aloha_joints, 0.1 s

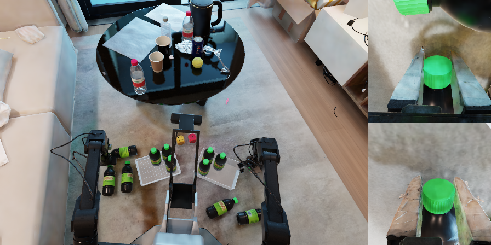R joints -10 137 -114 15 7 -115, 400 -414 26, 0 -1 -100, 95 32 0, 30. L joints 16 137 -101 2 -13 2, 362 460 26, 0 0 -100, 14 -99 0, 30. Camera -80 -4 1309, 53 2 -85, 6 -100 2
[0.286, 2.398, -1.759, 0.028, -0.230, 0.043, 0.30, -0.172, 2.398, -1.981, 0.258, 0.117, -2.015, 0.30]

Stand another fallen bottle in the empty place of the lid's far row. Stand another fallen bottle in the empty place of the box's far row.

[0.301, 2.280, -1.643, 0.040, -0.238, 0.054, 0.25, -0.178, 2.270, -1.835, 0.230, 0.110, -2.017, 0.25]
